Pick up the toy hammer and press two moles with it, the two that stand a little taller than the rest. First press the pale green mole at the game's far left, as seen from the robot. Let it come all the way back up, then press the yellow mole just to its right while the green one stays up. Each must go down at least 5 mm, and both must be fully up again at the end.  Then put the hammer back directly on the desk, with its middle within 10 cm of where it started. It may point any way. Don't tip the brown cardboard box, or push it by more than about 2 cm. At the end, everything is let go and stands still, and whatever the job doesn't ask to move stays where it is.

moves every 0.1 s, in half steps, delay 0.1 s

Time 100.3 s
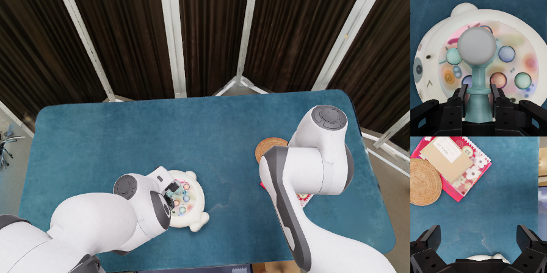C564 R564727327500600500497500400085e560643209 L468783326520596519568500427024e437635255

hold
hold
hold
L494470499
L486442500
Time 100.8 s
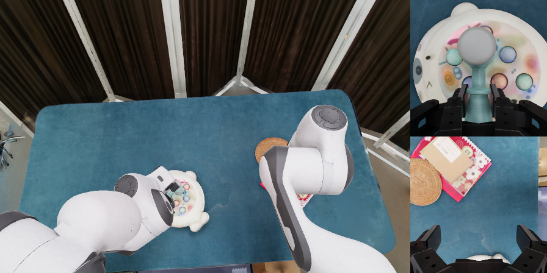C564 R564727327500600500497500400085e560643209 L469783326520596519568500427024e439635254

L458438497e483500365
L432454494e533508374
L425482497e564510424
L426490503e563510454
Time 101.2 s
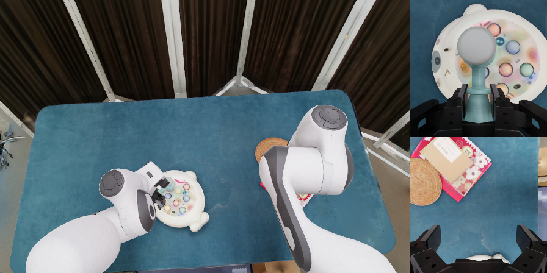C564 R564727327500600500497500400085e560643209 L460774326521596519568500427024e437635236

L430494504503502496490
L438498503505502495490
L437500503505500495490
L435498503505500497490
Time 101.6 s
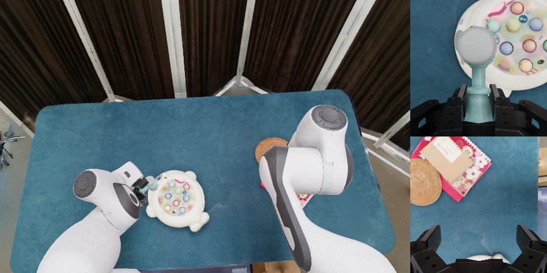C564 R564727327500600500497500400085e560643209 L445773326522595521568500427024e446636231

L436498505505502495490
L434498505505502495490
L432500504505502495490
L432502504505502495490
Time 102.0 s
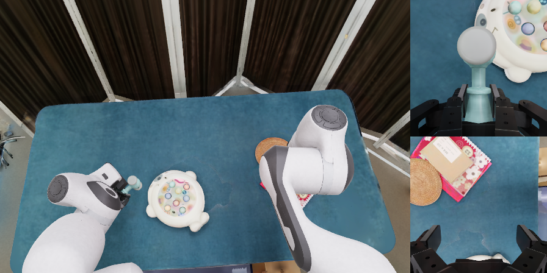C564 R564727327500600500497500400085e560643209 L431773327525594524568501427024e446636233

L434500505505502495490
L432500506505500495490
L434500507503500494490
L432500504503502494490
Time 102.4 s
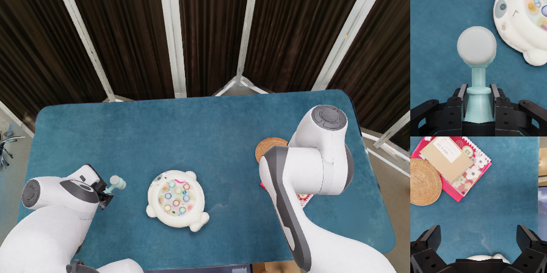C564 R564727327500600500497500400085e560643209 L416773327528592528568502427024e441635239

L432500504505502495490
L432500504505502495490
L434502505505502497490
L432500506505502497490
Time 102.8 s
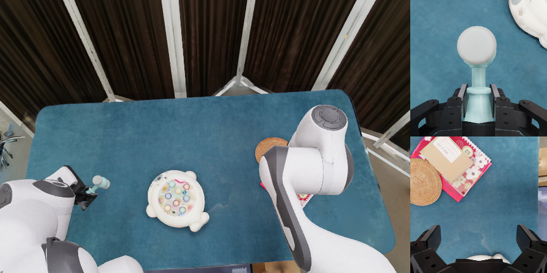C564 R564727327500600500497500400085e560643209 L402773327531590530568502426024e436634245

L432504506505500495490
L432510504505500495490
L436526505505502495490
L444536504505502495490
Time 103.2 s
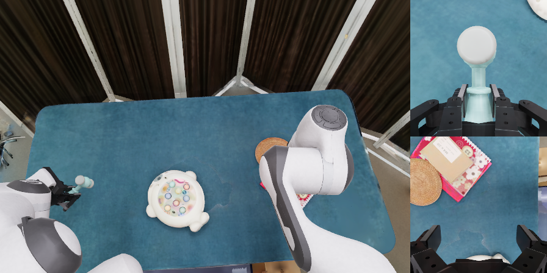C564 R564727327500600500497500400085e560643209 L388774328533588533568502426024e428635253

L458552507505502495490
L470560507
L489538506
L493534505
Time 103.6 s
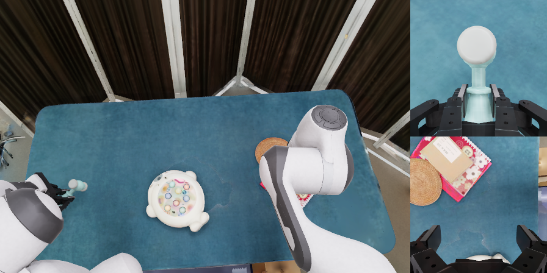C564 R564727327500600500497500400085e560643209 L380785328536586535567502426024e418638265

L497532506
L497546504
L497530506
L497516508
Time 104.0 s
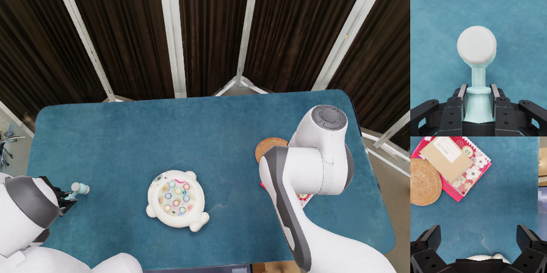C564 R564727327500600500497500400085e560643209 L380792328536587535567502426024e413641271

L500516502
L500524500
L497522504
L497516506
